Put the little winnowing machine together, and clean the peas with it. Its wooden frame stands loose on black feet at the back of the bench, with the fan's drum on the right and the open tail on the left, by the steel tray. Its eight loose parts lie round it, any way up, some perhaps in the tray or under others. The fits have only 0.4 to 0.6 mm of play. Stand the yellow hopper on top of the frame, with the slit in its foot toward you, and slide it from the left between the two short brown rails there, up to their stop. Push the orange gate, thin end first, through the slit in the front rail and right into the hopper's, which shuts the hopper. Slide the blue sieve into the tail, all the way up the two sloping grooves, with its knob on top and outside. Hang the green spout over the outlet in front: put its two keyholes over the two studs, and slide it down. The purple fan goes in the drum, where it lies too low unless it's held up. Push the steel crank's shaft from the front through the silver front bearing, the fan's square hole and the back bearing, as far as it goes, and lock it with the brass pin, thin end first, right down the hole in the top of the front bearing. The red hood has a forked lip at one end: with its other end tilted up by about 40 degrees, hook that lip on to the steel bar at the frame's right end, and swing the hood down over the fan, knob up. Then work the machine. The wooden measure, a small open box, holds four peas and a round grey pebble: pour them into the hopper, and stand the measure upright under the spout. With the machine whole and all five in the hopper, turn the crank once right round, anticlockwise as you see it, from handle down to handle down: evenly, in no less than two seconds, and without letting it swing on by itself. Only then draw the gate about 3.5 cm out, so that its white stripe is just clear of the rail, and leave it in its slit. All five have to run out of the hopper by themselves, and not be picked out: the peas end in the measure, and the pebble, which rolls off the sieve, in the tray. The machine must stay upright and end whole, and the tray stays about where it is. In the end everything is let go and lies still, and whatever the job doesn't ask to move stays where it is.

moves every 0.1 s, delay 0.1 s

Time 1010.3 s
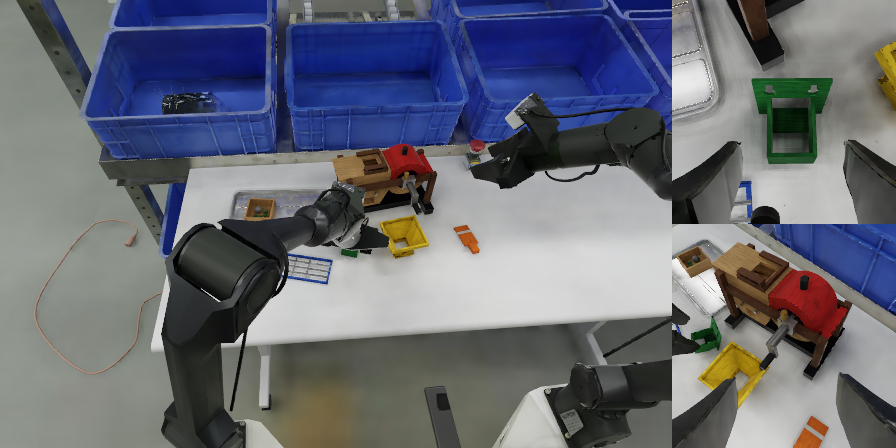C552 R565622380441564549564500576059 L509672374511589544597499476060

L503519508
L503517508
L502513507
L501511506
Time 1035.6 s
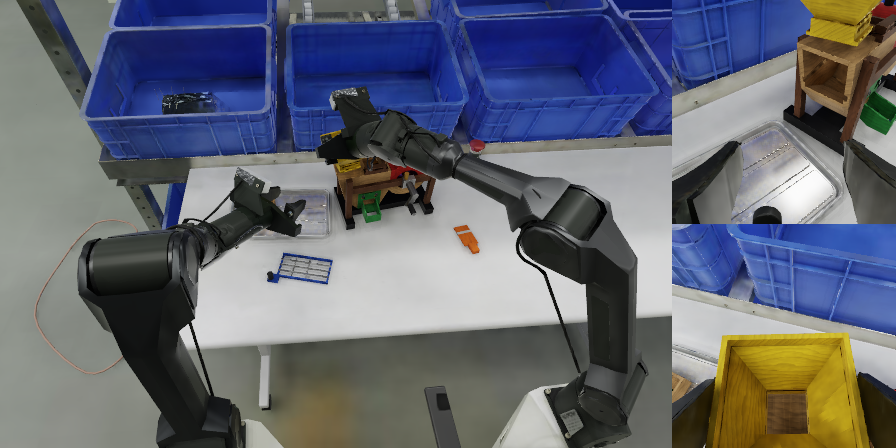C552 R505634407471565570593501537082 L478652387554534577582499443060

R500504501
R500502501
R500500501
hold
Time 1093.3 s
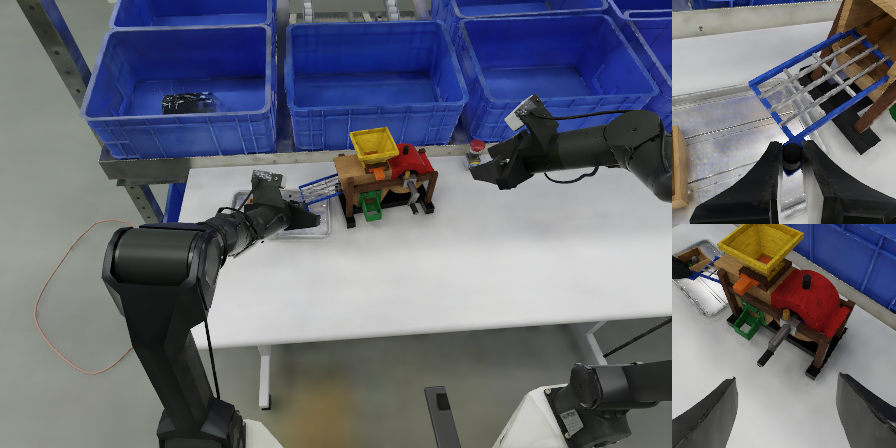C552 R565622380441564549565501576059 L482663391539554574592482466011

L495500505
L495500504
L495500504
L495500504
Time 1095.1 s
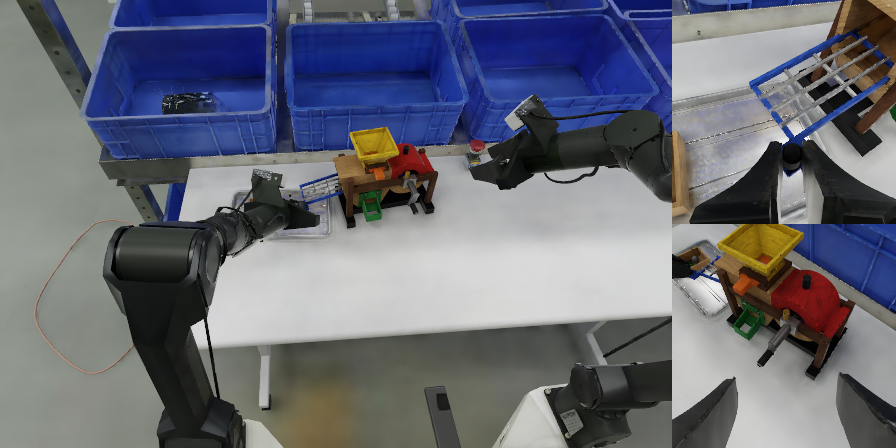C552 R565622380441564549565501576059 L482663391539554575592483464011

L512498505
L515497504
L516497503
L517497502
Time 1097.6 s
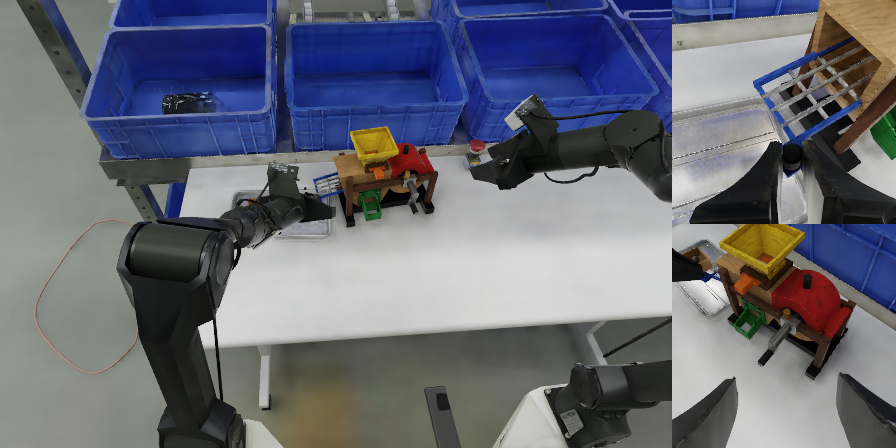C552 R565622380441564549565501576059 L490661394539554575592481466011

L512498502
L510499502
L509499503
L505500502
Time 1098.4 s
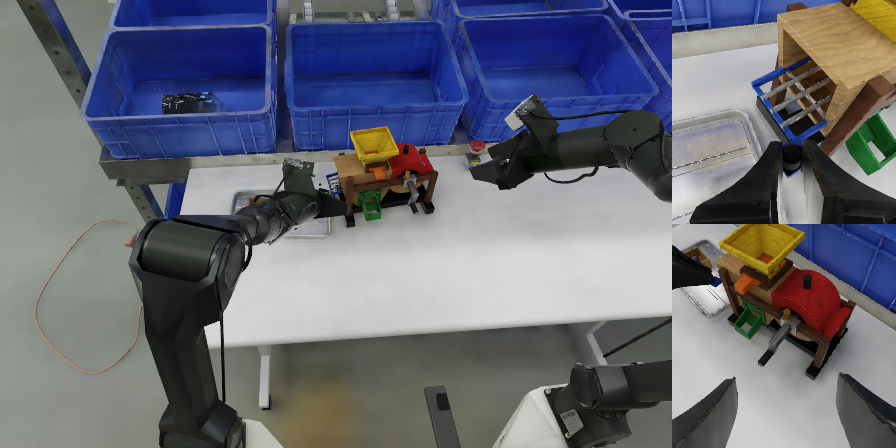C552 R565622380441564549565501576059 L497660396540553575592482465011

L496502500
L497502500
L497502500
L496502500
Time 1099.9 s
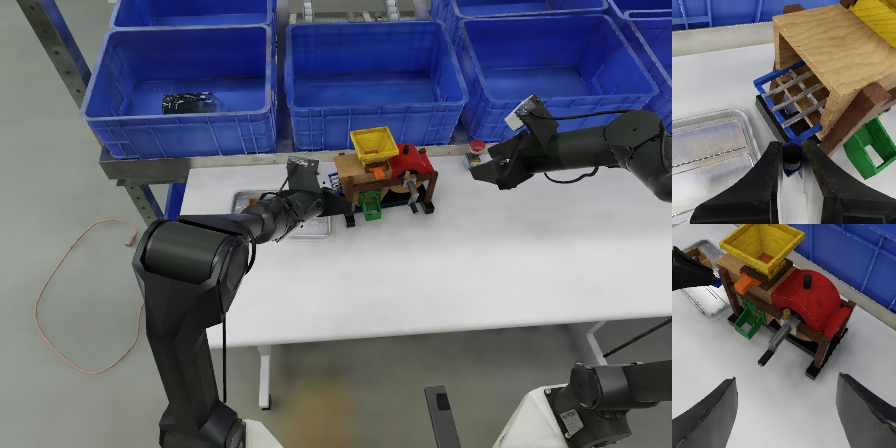C552 R565622380441564549565501576059 L498659396537555575593482468011

L511498503
L510498502
L510498502
L510498502501503499490
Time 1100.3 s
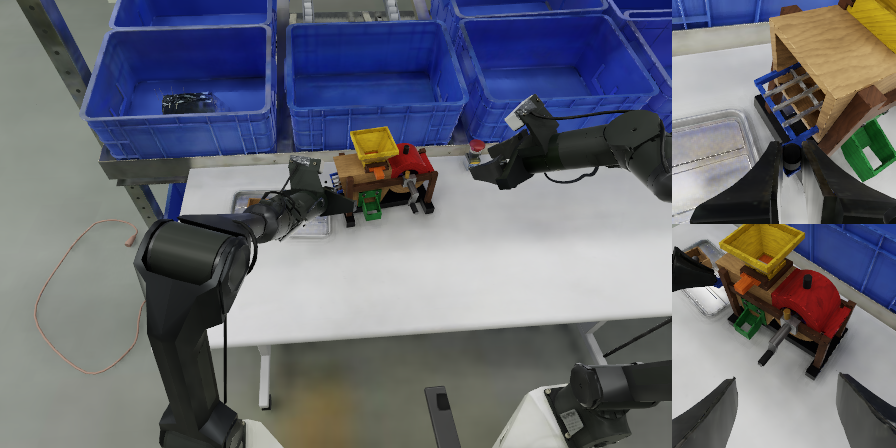C552 R565622380441564549565501576059 L499659396536555575593482468011

L509498502
L506498501
L504499501
L503499501
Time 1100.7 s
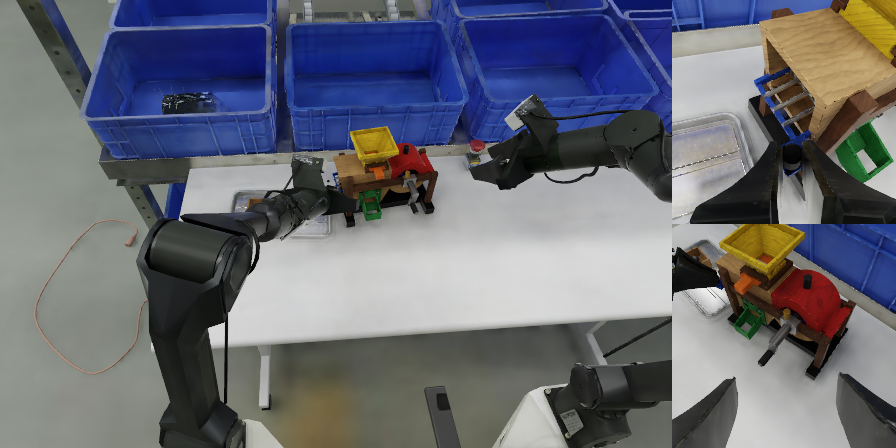C552 R565622380441564549565501576059 L500659397537555575593482467011

L503499501
L503499501
L503499501
L503499501
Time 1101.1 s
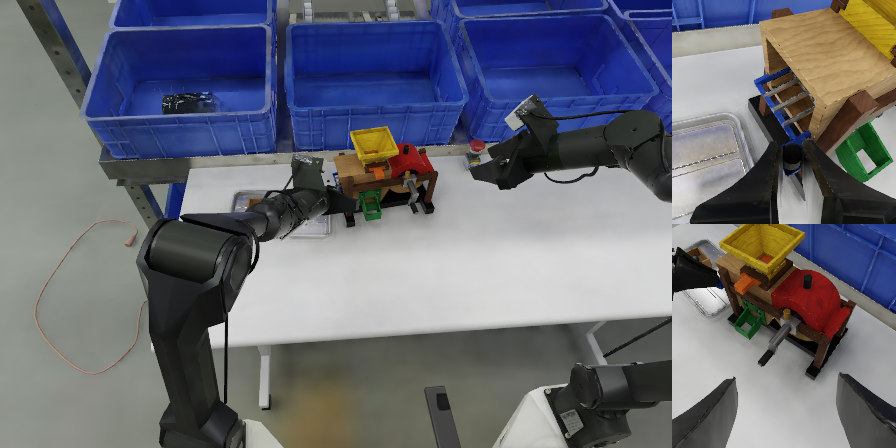C552 R565622380441564549565501576059 L500659397537555575593482467011

L503499501
L503499501
L503499501
L503499501
L502499500501501499516
L501499500501501499516
L496494492500500500513
L488490482
L481489479500498500500
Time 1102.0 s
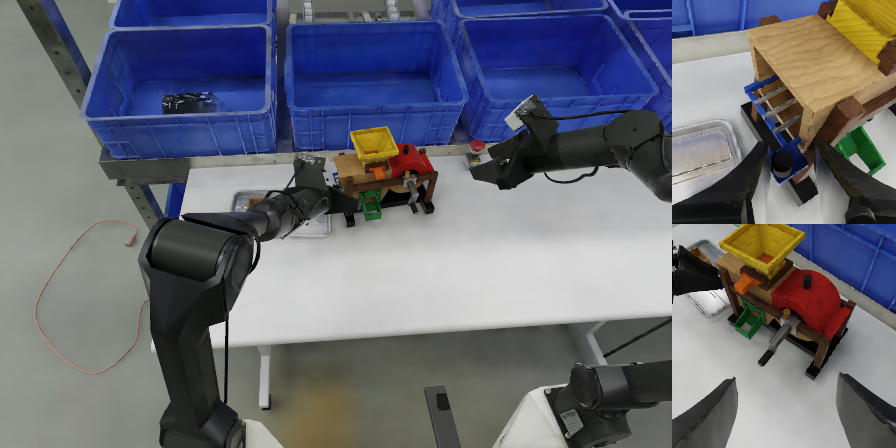C552 R565622380441564549565501576059 L502658396540553575592482464026

L476489481501497499500
L460492487507494499533
L444495493513490500533
L424509490513484505540
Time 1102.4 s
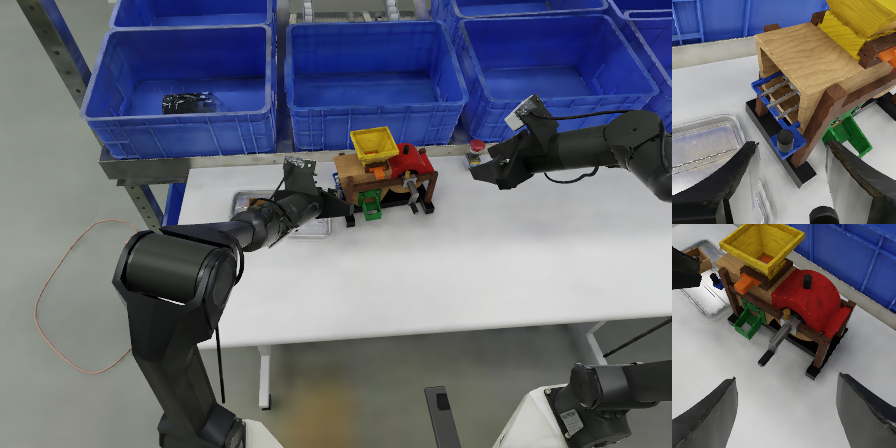C552 R565622380441564549565501576059 L496654391540549577591483463047

L412520486510478507531
L416528482506478510519
L425531482502479510505
L444533487498484508500
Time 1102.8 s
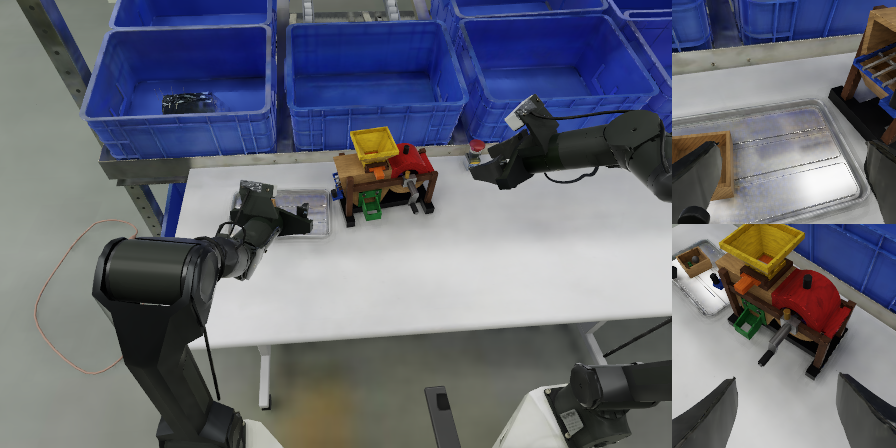C552 R565622380441564549565501576059 L472659387521542588598494479086

L459538492494488505500
L471538503493491502500
L477536511493493501500
L481528513495494500500
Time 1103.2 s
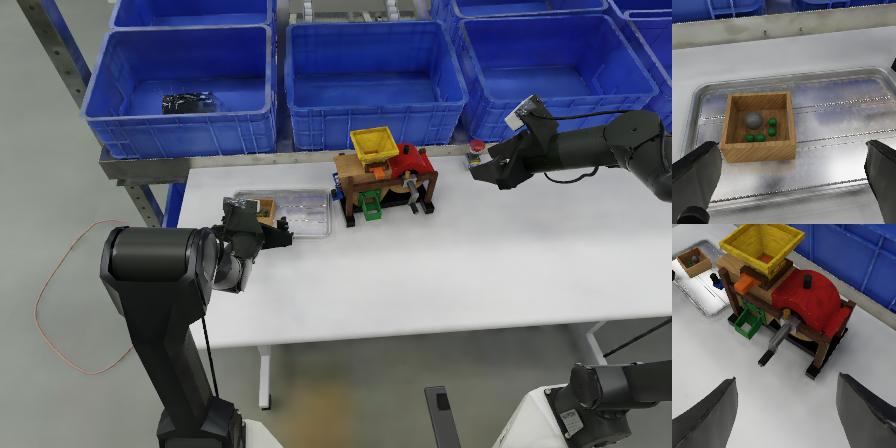C552 R565622380441564549565501576059 L461669387510547588599500489086

L484521511497495499500
L488513504498496499500
L490507500498497499500
L492504497499497499500
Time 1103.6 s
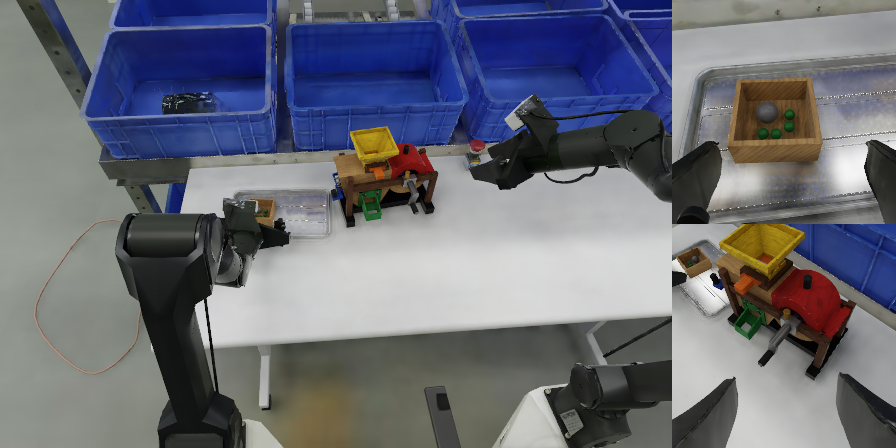C552 R565622380441564549565501576059 L459675391507549587600500491086

L493503497499497499500
L493504496498497499500
L493503496498497499500
L494503496
L496503496
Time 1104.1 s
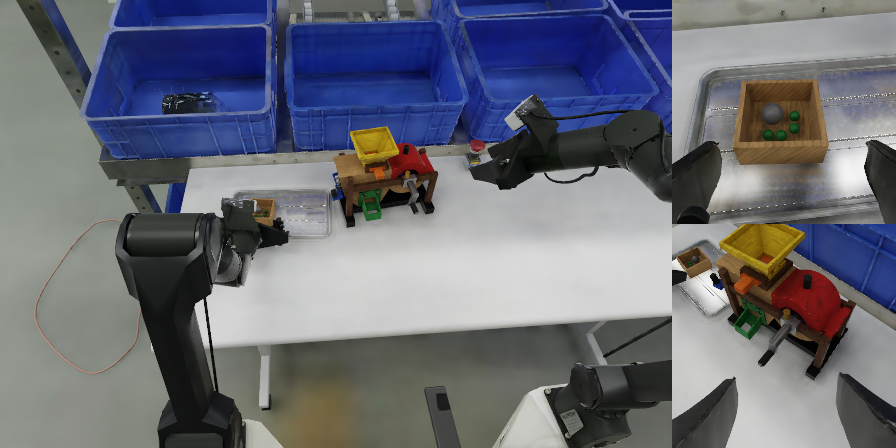C552 R565622380441564549565501576059 L458675391506549587600500493086

L498503496
L499503497
L500501498
hold
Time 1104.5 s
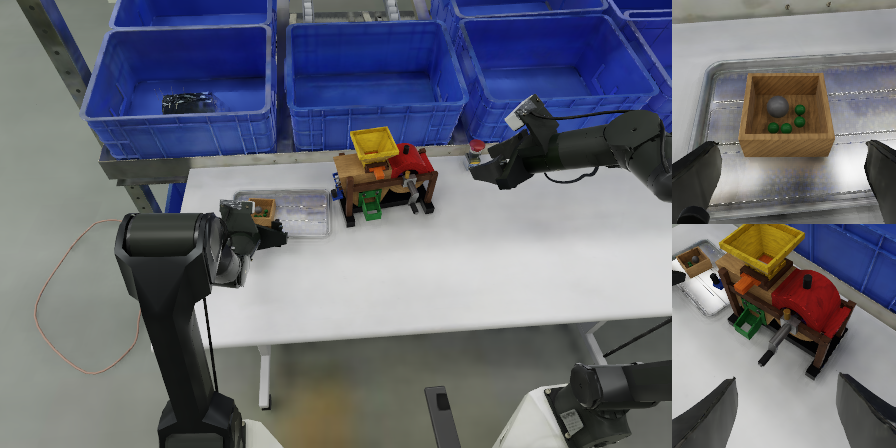C552 R565622380441564549565501576059 L457676390505550586600500494086

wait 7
L499502504
L499503509
L500505514
L500508517
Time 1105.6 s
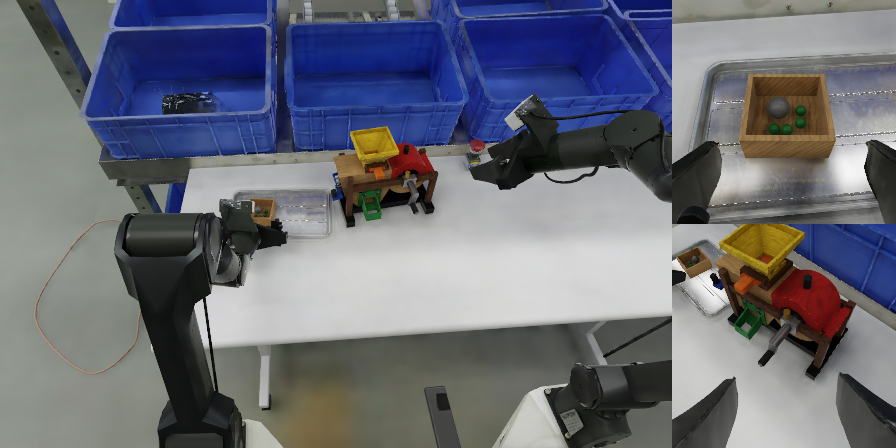C552 R565622380441564549565501576059 L457676391505550586600499494086

L501510516
L501509515
L501507513
L500505511501500500500
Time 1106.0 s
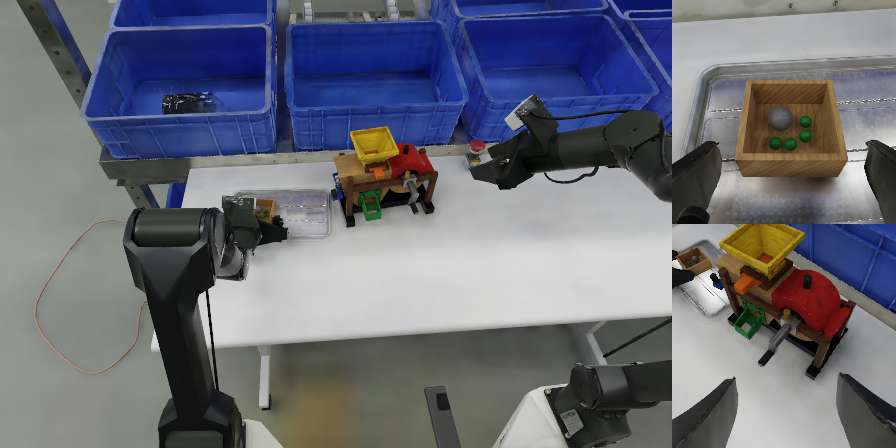C552 R565622380441564549565501576059 L456679395505550586600499495086

L500503507
L500502505
L501499505
L500498505
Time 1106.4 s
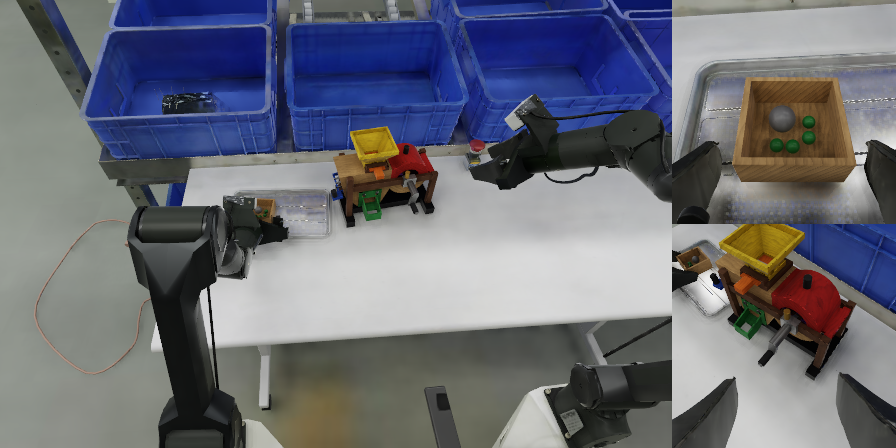C552 R565622380441564549565501576059 L456680396505551586600499495086

L500497505
L500498504
L501498503
L501498502
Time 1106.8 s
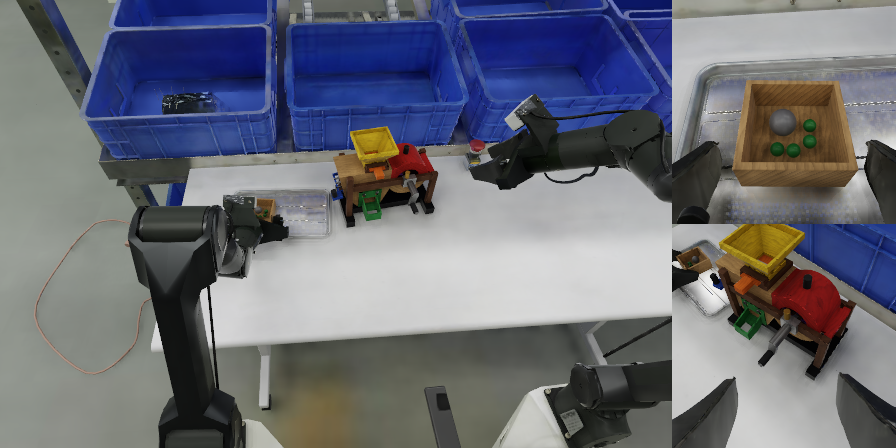C552 R565622380441564549565501576059 L456680397505551586600499495086

L500498502
hold
hold
hold
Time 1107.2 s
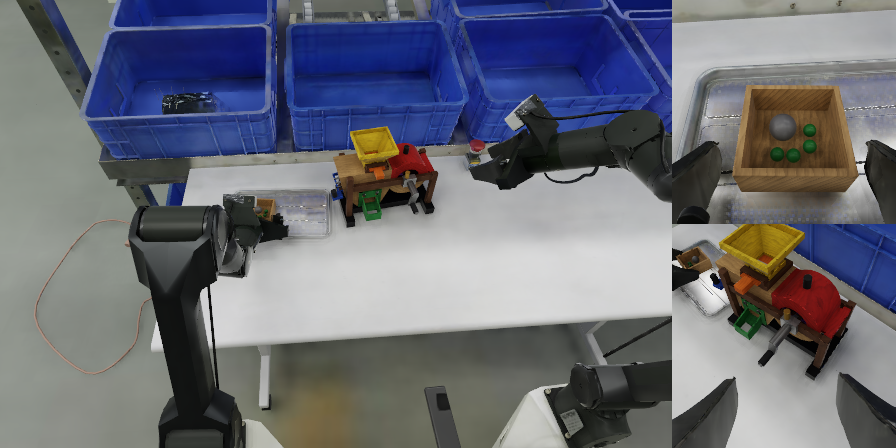C552 R565622380441564549565501576059 L456680398505550587600499495086

hold
L500500500500500500464
L500500500500500500465
L500500500500500500477
L500500500500500500490
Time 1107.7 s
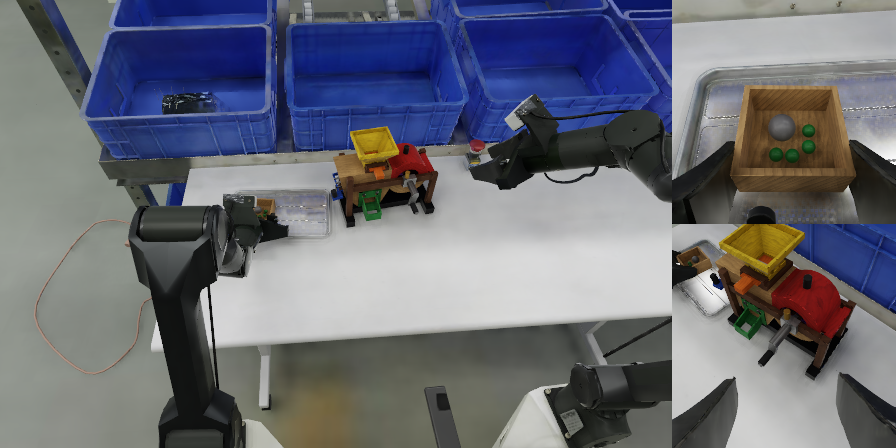C552 R565622380441564549565501576059 L456680398505550587600499495062

L500500500500500500490
L500500500500500500490
L500493500
L500486500
L501485490495501502490
L503485482491502505490
L507489463485505508490
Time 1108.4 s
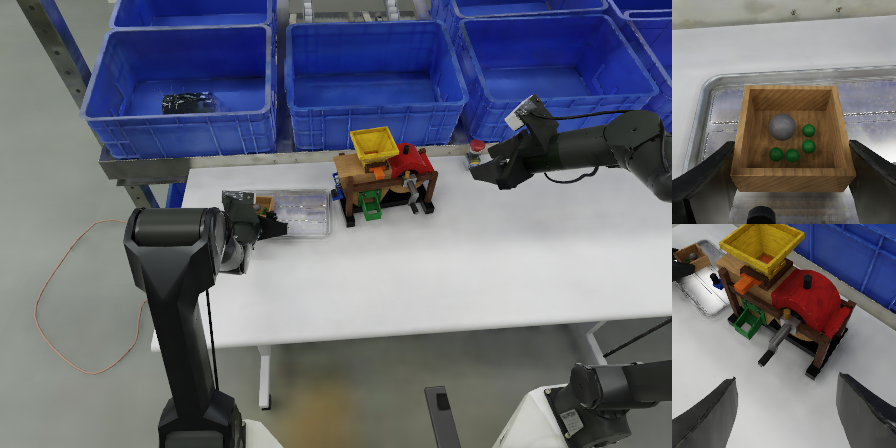C552 R565622380441564549565501576059 L456676397504551586600500495062

L512494446480507512490
L517491437480509511490
L519487435481510510490
L519480441485507504490
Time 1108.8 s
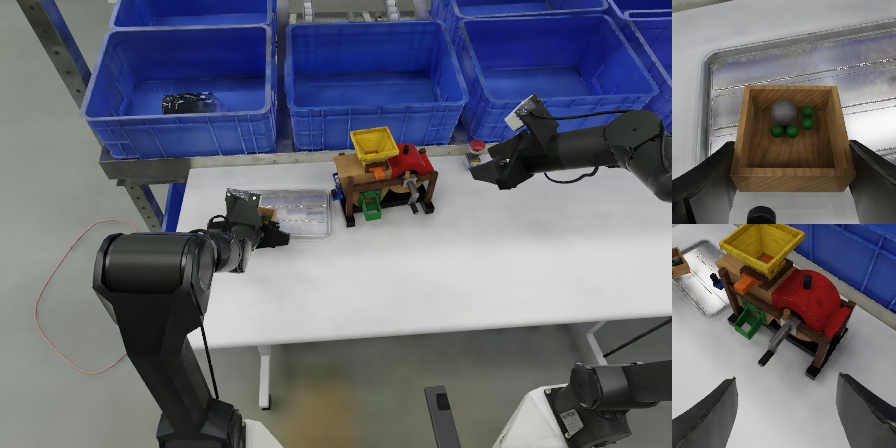C552 R565622380441564549565501576059 L459670382504565576599509487062

L518476447488504501490
L518468464493498497490
L517462479497494496490
L517457492502490496490
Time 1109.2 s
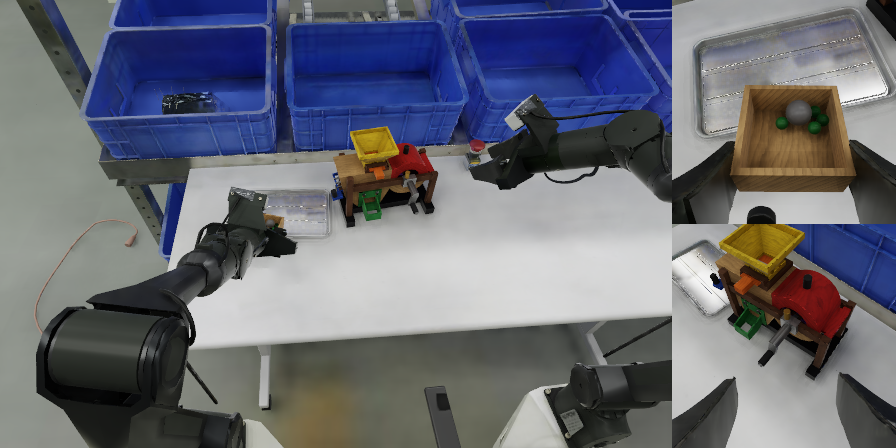C552 R565622380441564549565501576059 L466657369507569572598507484062

L515451500506487498490
L515448504511485497490
L514446505515484497490
L515445505520484494490
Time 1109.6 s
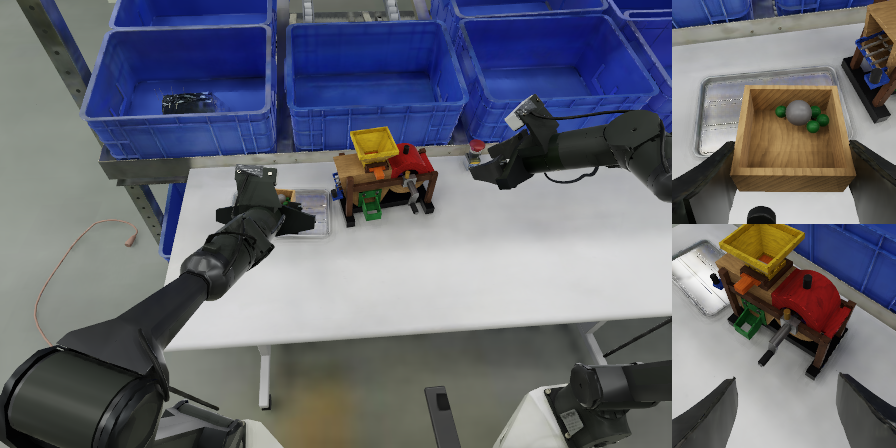C552 R565622380441564549565501576059 L474638370504560580600501495062

L516442505524484493490
L517450504523487494490
L517457504521488495490
L514477510512488503490
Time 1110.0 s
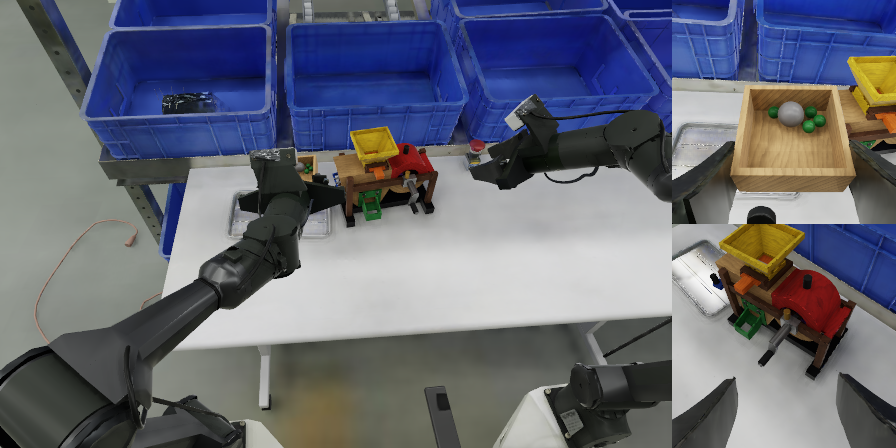C552 R565622380441564549565501576059 L486621370505540591599486501062

L512494518504487509490
L514509530497486515490
L517516538493485517490
L518517542491485517490
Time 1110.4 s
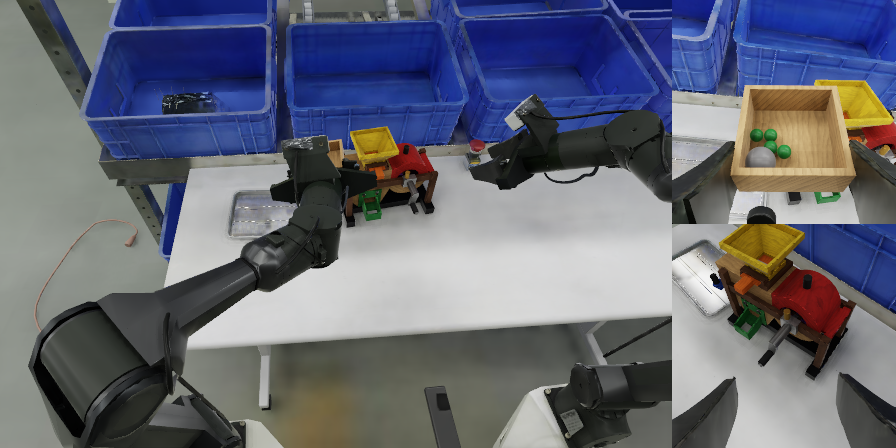C552 R565622380441564549565501576059 L498619376502539592599485505062

L518517542491486516490
L515514539492487514490
L514511537494488512490
L510504533497490509490
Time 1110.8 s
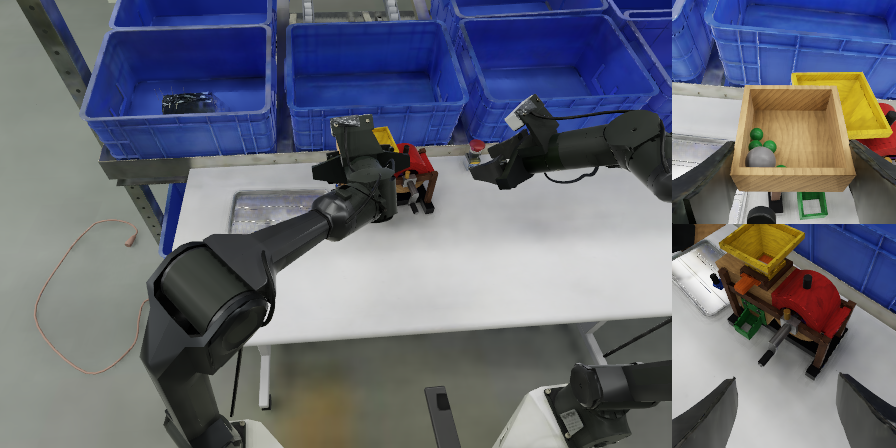C552 R565622380441564549565501576059 L511626391493549587599493512062

L507497529501491506490
L495498517502492507490
L485500508502492508490
L479498501501492509490
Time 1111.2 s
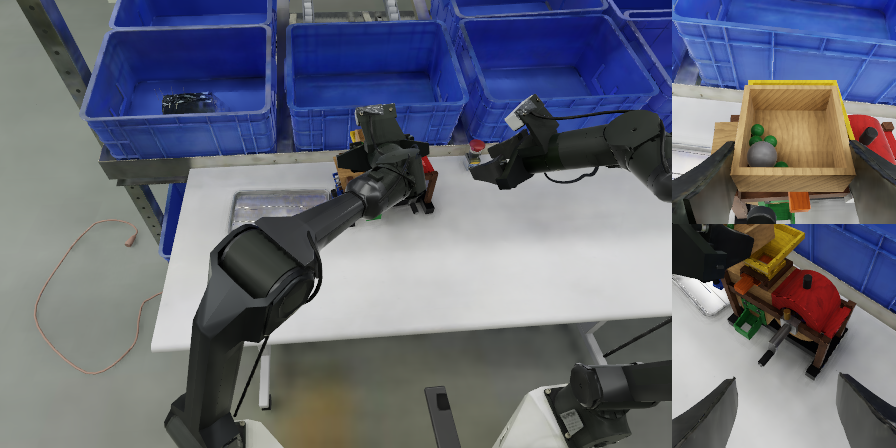C552 R565622380441564549565501576059 L520630400492552585599492514062

L478494500502492508490
L478493500502492508490
L478492499502492508490
L478492499502492508490
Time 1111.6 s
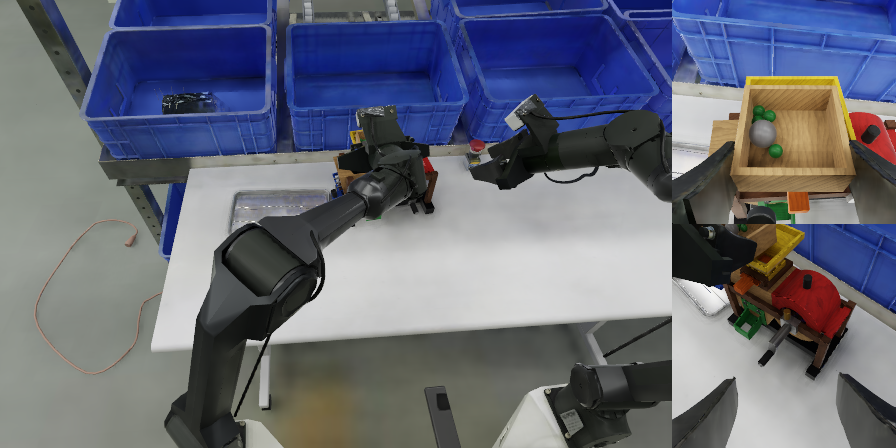C552 R565622380441564549565501576059 L520631400491552585599493515062

L478492499502492508490
L479493499502493508490
L483494499502495506490
L489495499502497504490
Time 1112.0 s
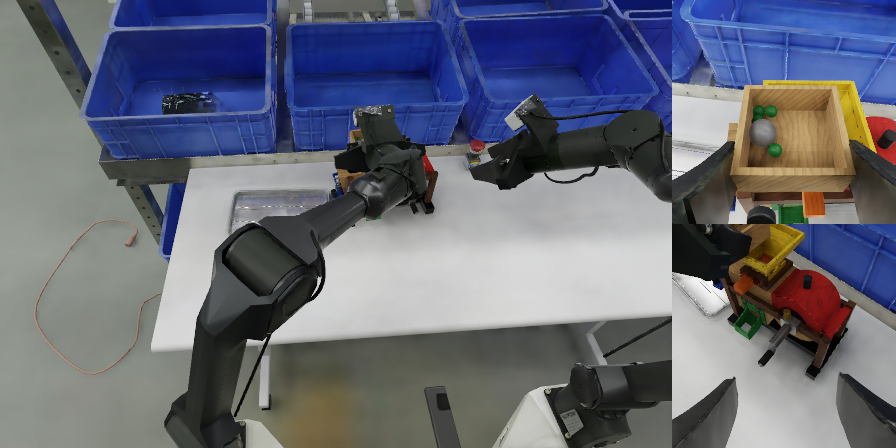C552 R565622380441564549565501576059 L517630400485551585598497519062

L493497499501498502490
L496498499
L498498499
L499498499
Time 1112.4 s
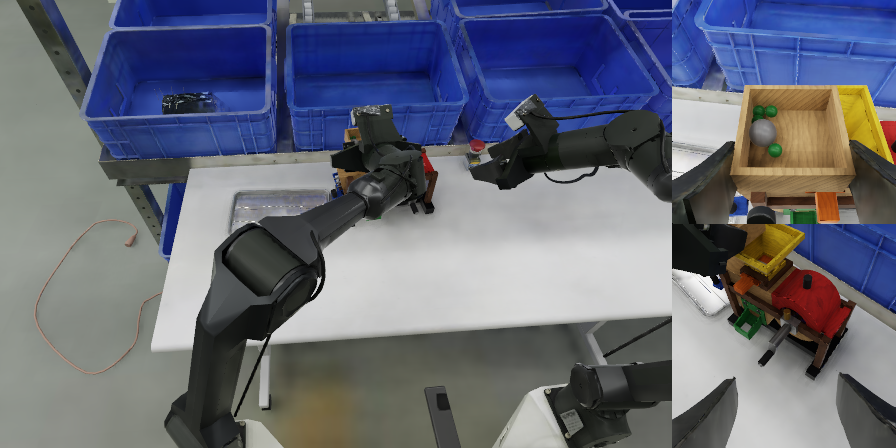C552 R565622380441564549565501576059 L515630400482550585598500521062

hold
hold
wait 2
L498500501500502506490
L495499502500505511490
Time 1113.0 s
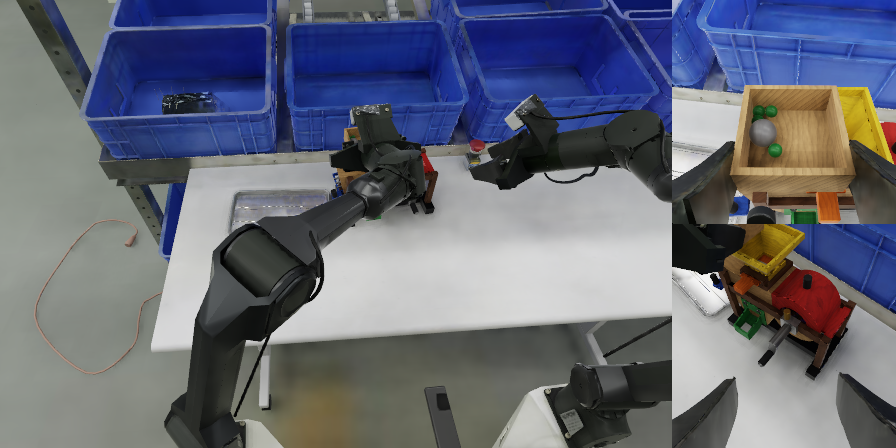C552 R565622380441564549565501576059 L515629400482550585598500521062

L492497503499511524490
L491495504498517533490
L492492506497522543490
L493491508497524549490
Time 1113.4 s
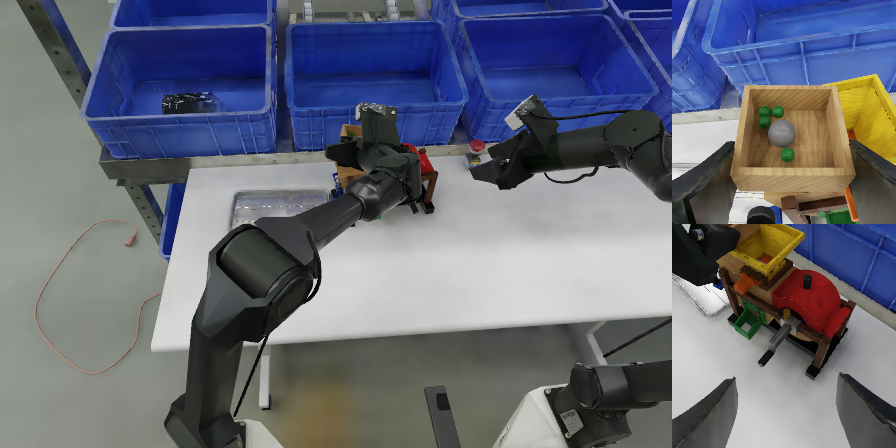C552 R565622380441564549565501576059 L512628400480547586596525509062

L496489508496525553490
L498488508496524554490
L501490508496522553490
L503492508496520551490
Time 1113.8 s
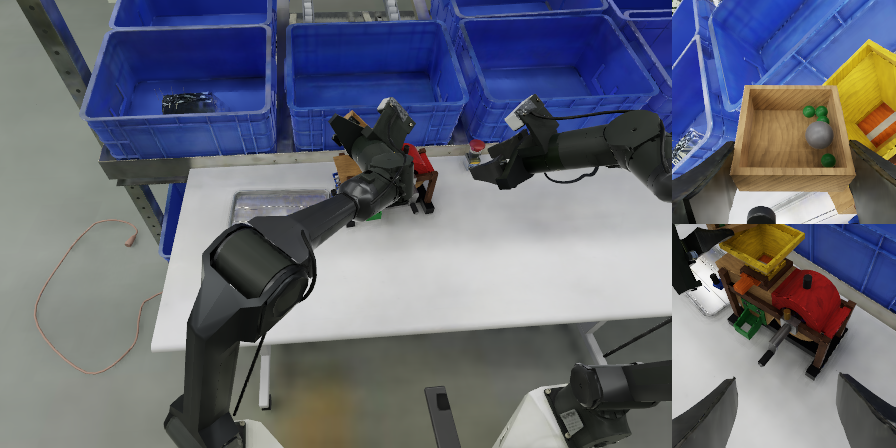C552 R565622380441564549565501576059 L510625402481540590566572482062

L506495507496518547490
L508498507496516543490
L509499506497513537490
L510499505498511532490
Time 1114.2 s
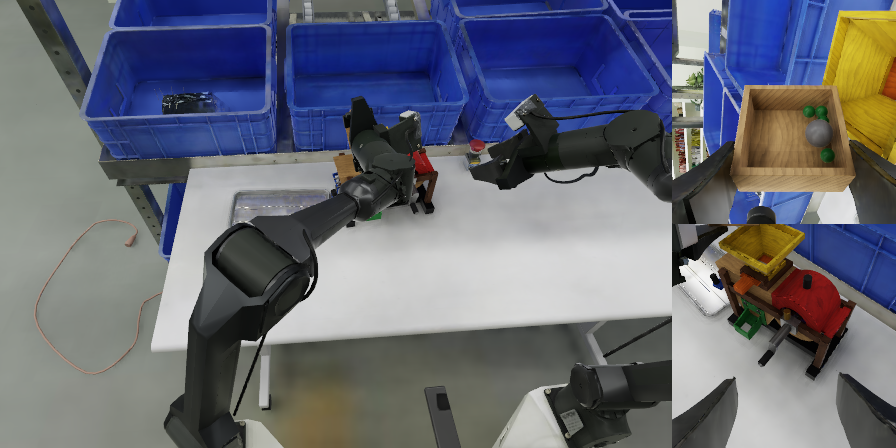C552 R565622380441564549565501576059 L511623404481535592517593468062

L509498505498508526490
L510497503498507523490
L510497502498506521490
L509497501499505521490
